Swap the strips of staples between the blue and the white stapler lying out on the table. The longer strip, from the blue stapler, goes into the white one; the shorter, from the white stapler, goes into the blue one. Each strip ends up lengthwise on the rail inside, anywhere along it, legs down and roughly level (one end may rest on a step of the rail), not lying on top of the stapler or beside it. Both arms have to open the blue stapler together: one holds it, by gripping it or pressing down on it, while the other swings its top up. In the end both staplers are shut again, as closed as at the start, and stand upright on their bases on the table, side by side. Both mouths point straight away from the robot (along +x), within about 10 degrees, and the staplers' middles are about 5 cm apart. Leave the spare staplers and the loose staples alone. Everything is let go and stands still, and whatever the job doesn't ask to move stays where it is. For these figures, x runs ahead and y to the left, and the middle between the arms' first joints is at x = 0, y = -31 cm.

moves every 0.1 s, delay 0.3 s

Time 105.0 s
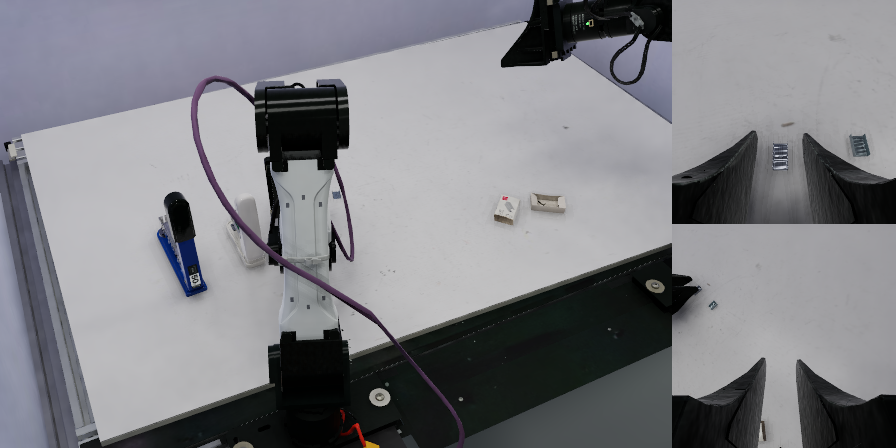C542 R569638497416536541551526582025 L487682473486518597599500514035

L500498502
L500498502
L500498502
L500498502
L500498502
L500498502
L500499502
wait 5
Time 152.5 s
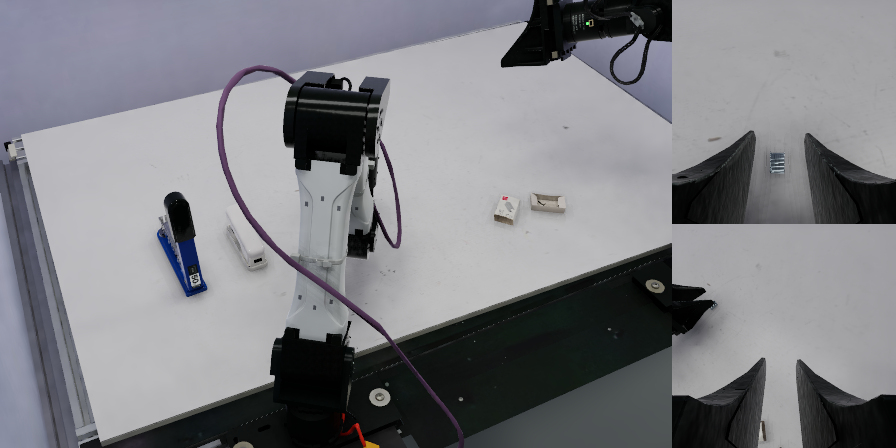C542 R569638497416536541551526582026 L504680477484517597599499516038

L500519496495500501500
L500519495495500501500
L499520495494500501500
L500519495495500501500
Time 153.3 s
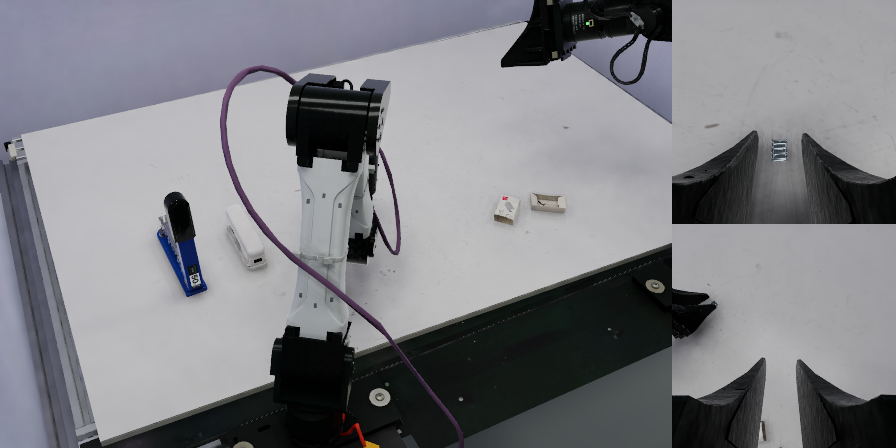C542 R569638497416536541551526582026 L504684476484521596599500516034

L500512497496500501500
L500512497496500501500
L500512497496500501500
L500512497496500501500
L500510498497500501500
L500507499
L501503499
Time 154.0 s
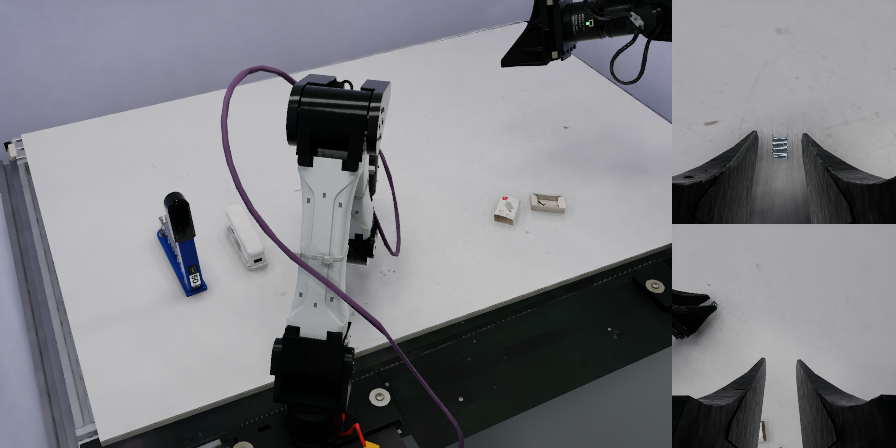C542 R569638497416536541551526582026 L503685476484522596599500517034

hold
hold
hold
hold
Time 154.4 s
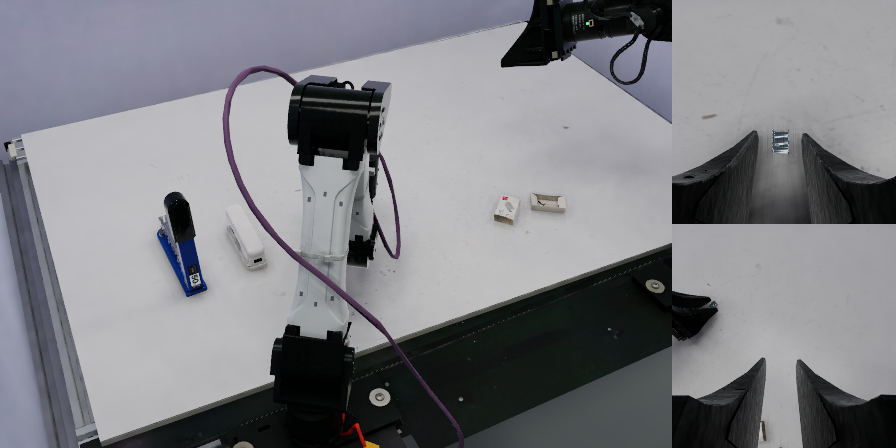C542 R569638497416536541551526582026 L503687476483523596599501517033

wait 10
L500502500499500500495
L500501500499500500495
L500502500499500500495
L499502500499500500495
L498502500499500500495
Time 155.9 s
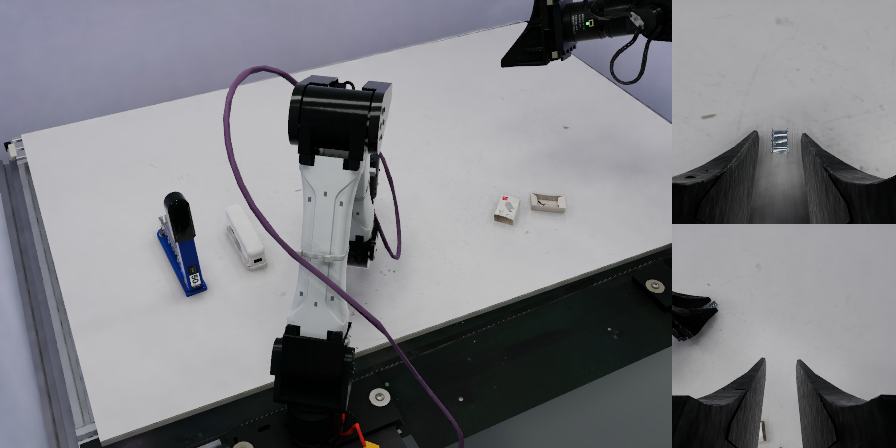C542 R569638497416536541551526582026 L504687476484523596599501516029

L498502500499500500495
L498501500499500500495
L498501500499500500495
L498501500499500500495
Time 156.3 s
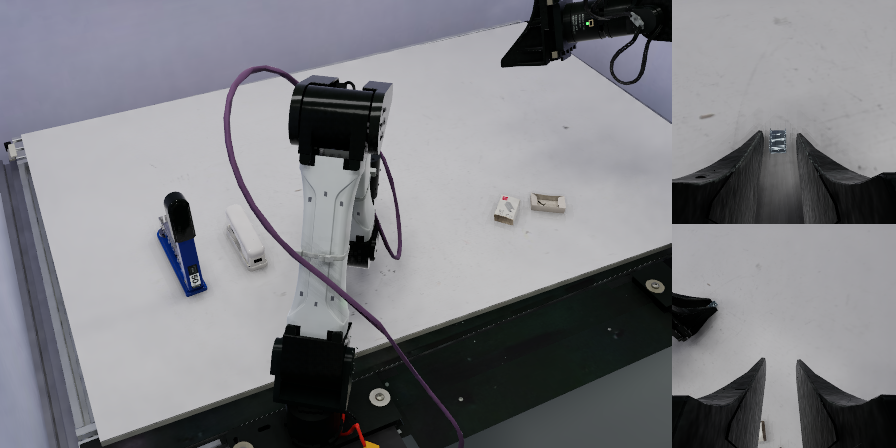C542 R569638497416536541551526582026 L504687476484523596599501516024

L498502500499500499495
L498502500499500499495
L498501500499500500495
L497501500499499500495
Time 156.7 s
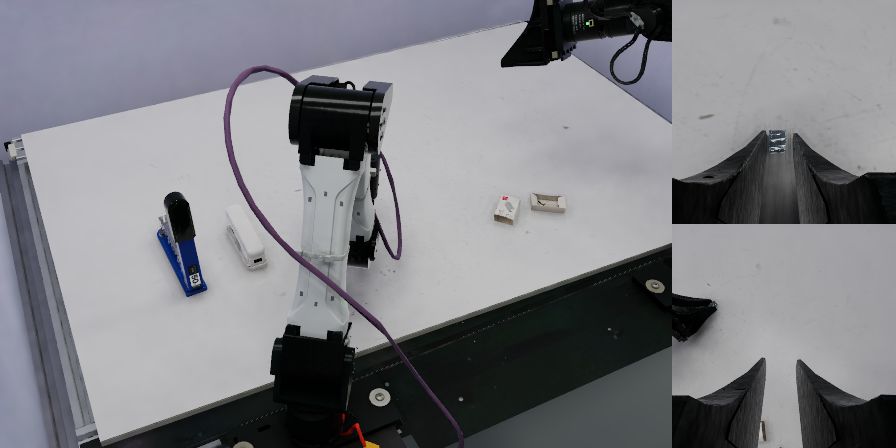C542 R569638497416536541551526582026 L504687476484523596599501516018

L497502500499499500495
L497502500499499500495
L497502500499499500495
L497501500499499500495
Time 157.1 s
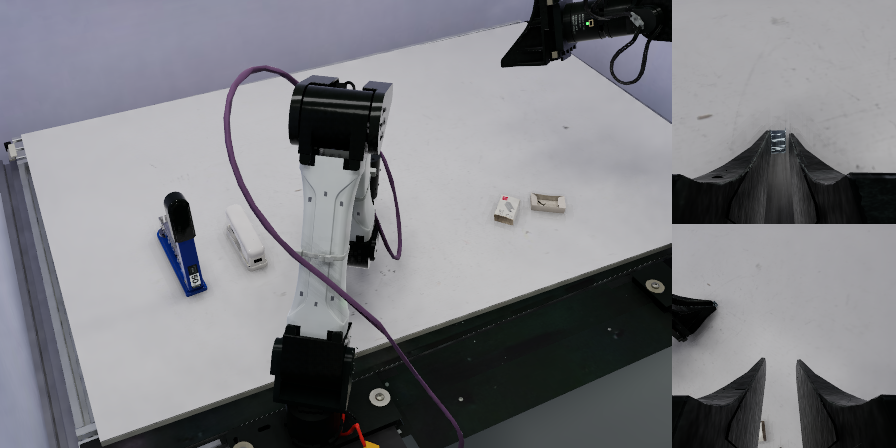C542 R569638497416536541551526582026 L504687476485523596599501515012

L497501500499499500495
L497502500499499500495
L497499500500499500508
L497497501
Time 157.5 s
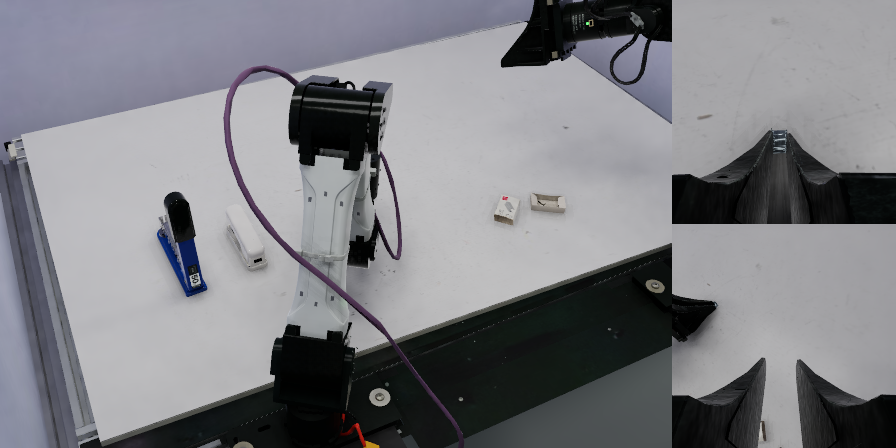C542 R569638497416536541551526582026 L504687476485523596599501515010

L498491501499500499500
L498486501497500498500
L498481498489501497500
L497476496482502496500
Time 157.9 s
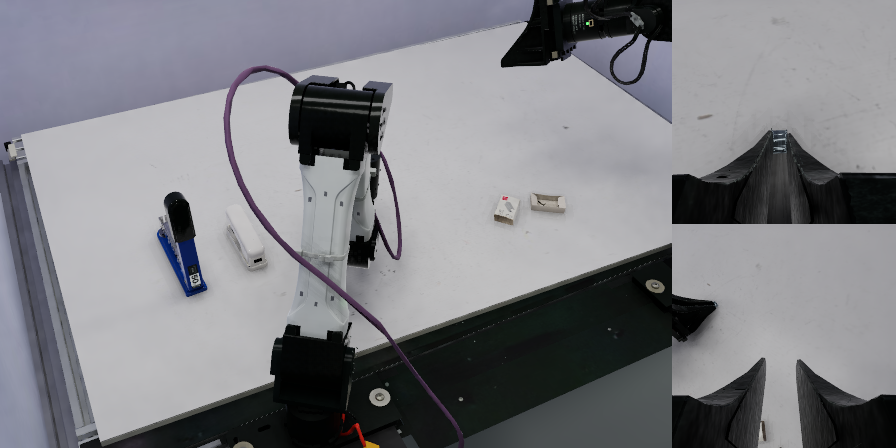C542 R569638497416536541551526582026 L504687476485523596599501516010

L497474495473503495500
L499473494467504494500
L500481488460505493500
L501492478453505493500
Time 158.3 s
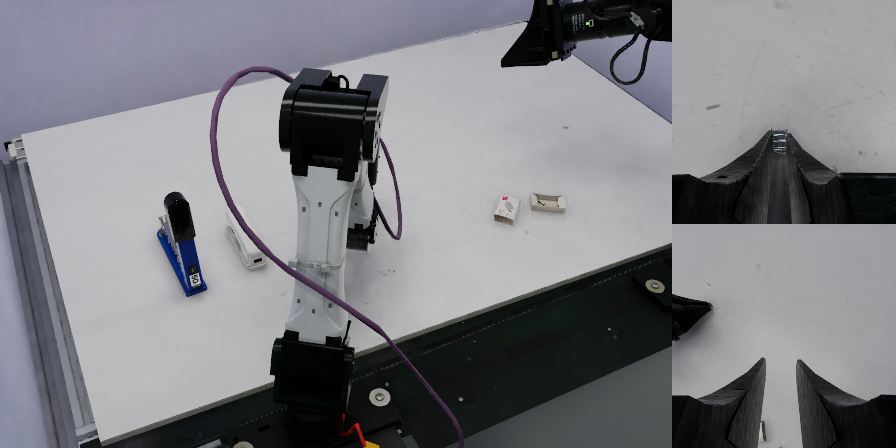C542 R569638497416536541551526582026 L503684473485536592599504514010

L500502469449505493500
L500504465448504494500
L501513463447504495500
L500518461446504496500
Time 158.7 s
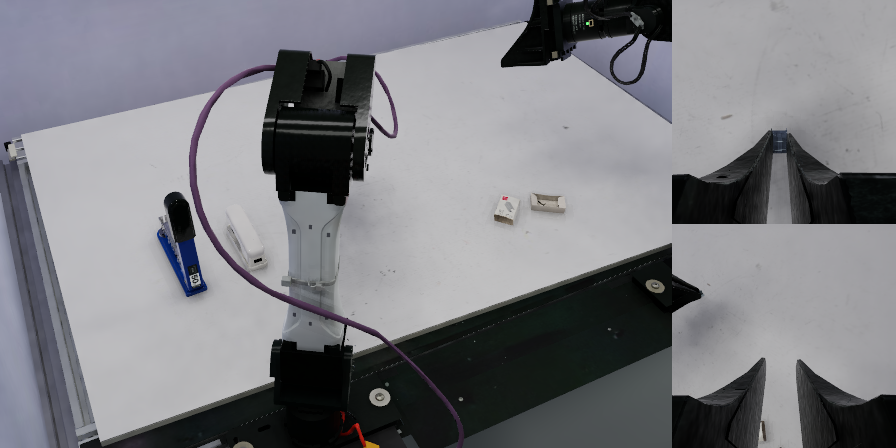C542 R569638497416536541551526582026 L503674476491567574600505508010

L500517460447505497500
L498512462449505497500
L498507464454505498500
L498503465458504498500
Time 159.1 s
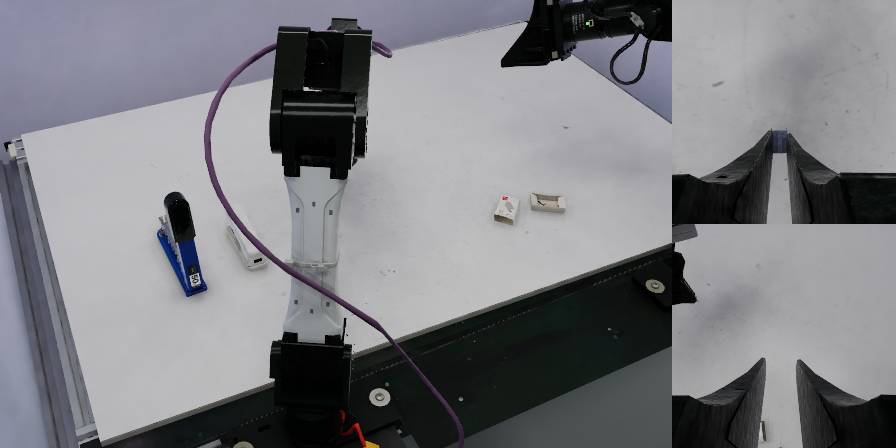C542 R569638497416536541551526582026 L504679472496594535600504502010

L498500467465503498500
L498497470472502498500
L497496475480501498500
L497495479486500498500
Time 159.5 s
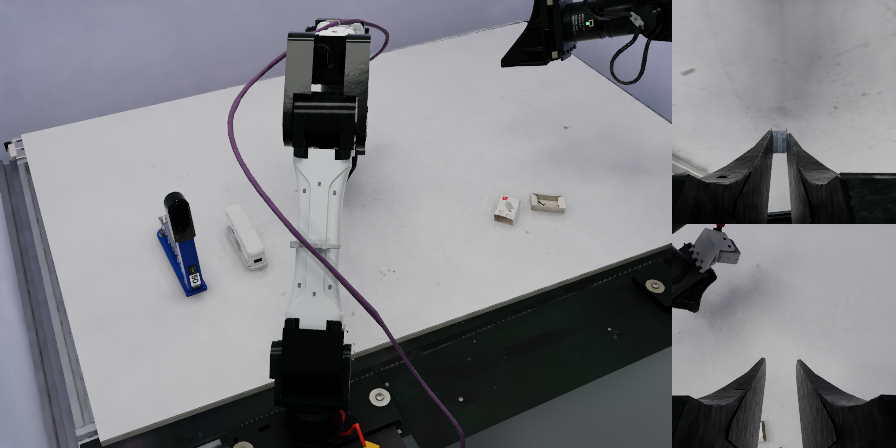C542 R569638497416536541551526582026 L504686467496600496600503495010

L498496486491499498500
L498498491494498498500
L498501494495498498500
L498503496496498498500
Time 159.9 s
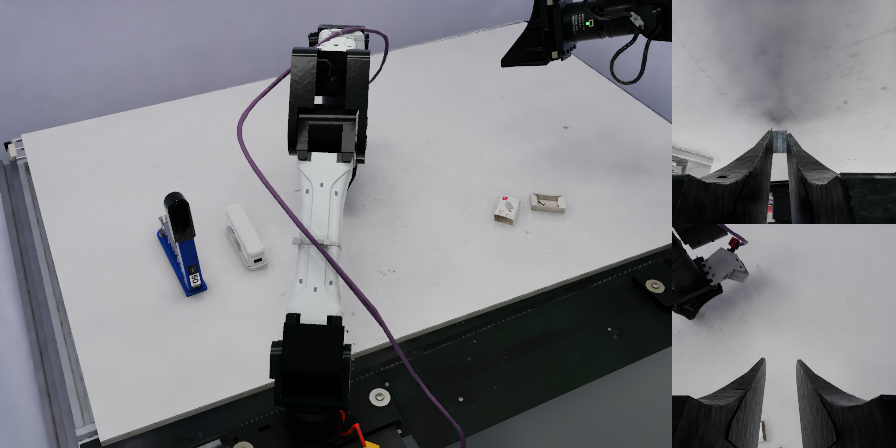C542 R569638497416536541551526582026 L504688462496598479600502493010

L498499497497498498500
L498499499498498498500
L498498499
L498498500
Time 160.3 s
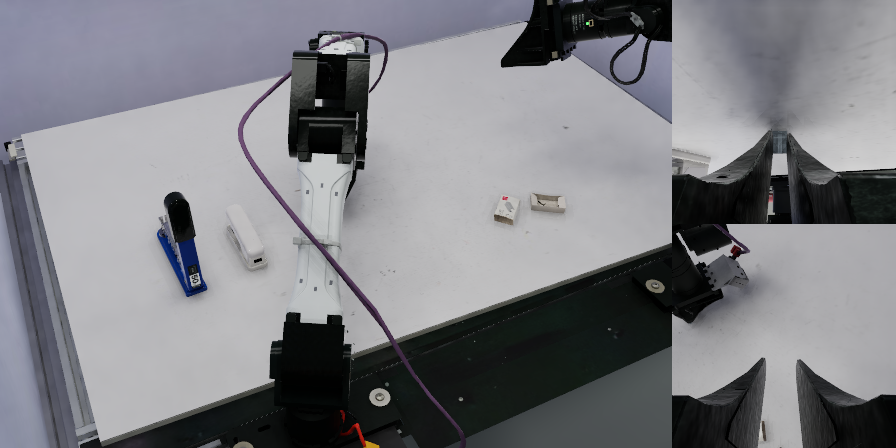C542 R569638497416536541551526582026 L503690461496597476600502493010

L498498500
L498498500
L498498500
L498498500
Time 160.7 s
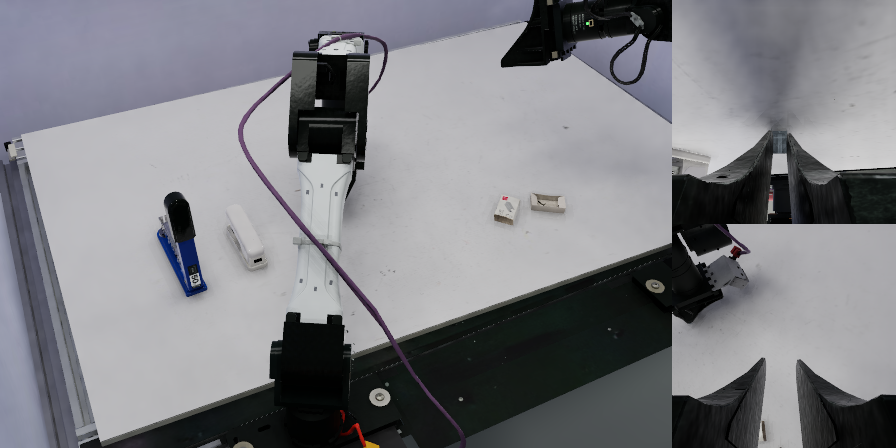C542 R569638497416536541551526582026 L503690460496597475600502493010

L498498500
L499498500
hold
hold
